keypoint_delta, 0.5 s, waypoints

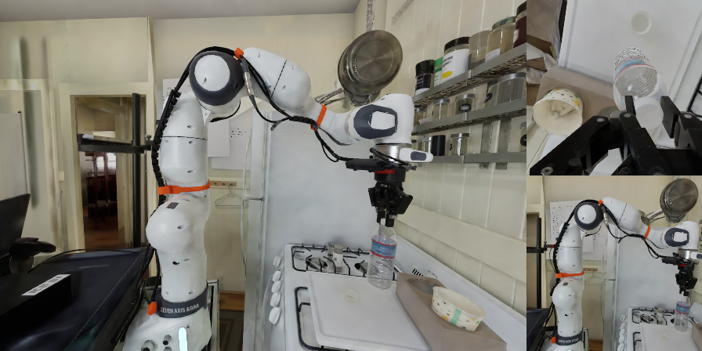R 360 159 533, 2 100 0, -11 0 99, 28. Camera 482, 0 8 100, 100 -5 0

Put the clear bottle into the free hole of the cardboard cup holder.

R612462489493499528499499472
